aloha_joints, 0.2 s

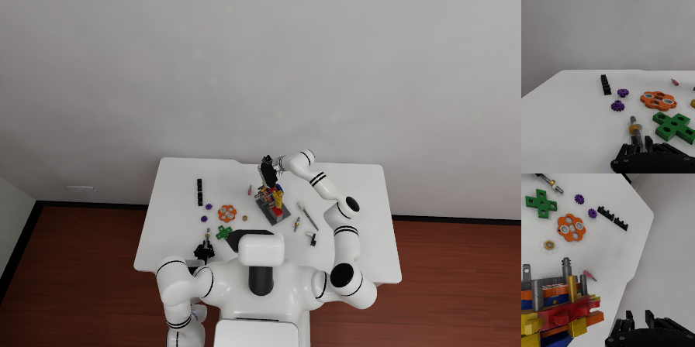R joints 71 101 75 55 58 -66 98, 533 8 241, 42 40 -82, 73 39 56, 23. L joints 40 -125 -69 -56 8 -42 169, 254 265 21, 92 2 -40, 3 -100 2, 16. Camera -157 -18 1373, 50 3 -87, 4 -100 -2
[0.700, -2.183, -1.198, -0.985, 0.136, -0.729, 2.957, 0.26, 1.235, 1.755, 1.310, 0.959, 1.010, -1.150, 1.702, 0.36]

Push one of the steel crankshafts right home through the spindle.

[0.671, -2.171, -1.173, -0.974, 0.079, -0.716, 2.983, 0.24, 1.235, 1.755, 1.310, 0.959, 1.010, -1.150, 1.702, 0.37]
